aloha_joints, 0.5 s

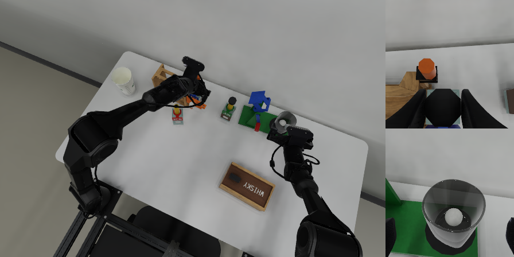R joints 7 115 -59 -8 -20 5, 508 -232 108, 84 16 -52, 18 -98 0, 99. L joints -22 115 -90 21 31 -30, 515 148 162, 64 -6 -77, -8 -100 1, 28. Camera 109 -19 869, 31 14 -94, 42 -91 0
[-0.378, 2.003, -1.577, 0.360, 0.548, -0.529, 0.28, 0.121, 1.999, -1.027, -0.145, -0.353, 0.091, 0.99]

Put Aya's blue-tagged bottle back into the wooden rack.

[-0.349, 1.998, -1.542, 0.334, 0.515, -0.492, 0.00, 0.121, 1.999, -1.027, -0.145, -0.353, 0.091, 1.00]
